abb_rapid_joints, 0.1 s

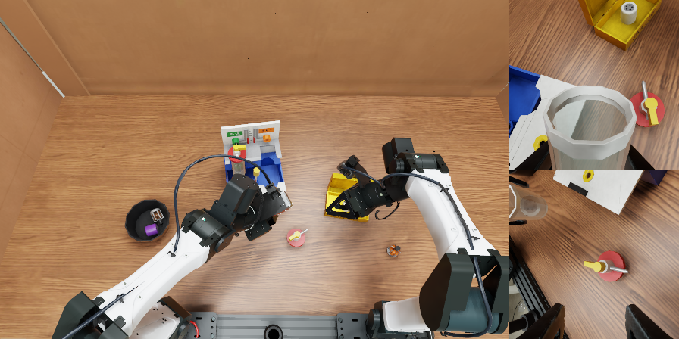R joints -1 90 69 -71 -43 -36, 266 -142 180, -1 69 -73, 54 -61 -58, 41. L joints -36 72 46 -21 13 26, 260 18 167, 40 -57 -72, -88 -45 -14, 38. Camera -18 47 923, 46 1 -89, 1 -100 -1
T_ROB_R: MoveAbsJ [-0.9,89.7,68.6,-71.3,-43.4,-36.2], vmax, fine, tool0;
T_ROB_R: g_MoveTo 41.4;
T_ROB_L: MoveAbsJ [-36.1,71.9,45.6,-21.1,12.6,25.9], vmax, fine, tool0;
T_ROB_L: g_MoveTo 37.9;

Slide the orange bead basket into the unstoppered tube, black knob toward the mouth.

T_ROB_R: MoveAbsJ [-4.3,88.0,67.1,-73.2,-35.0,-33.7], vmax, fine, tool0;
T_ROB_R: g_MoveTo 40.3;
T_ROB_L: MoveAbsJ [-40.8,68.5,41.0,-16.0,-0.6,23.3], vmax, fine, tool0;
T_ROB_L: g_MoveTo 27.8;
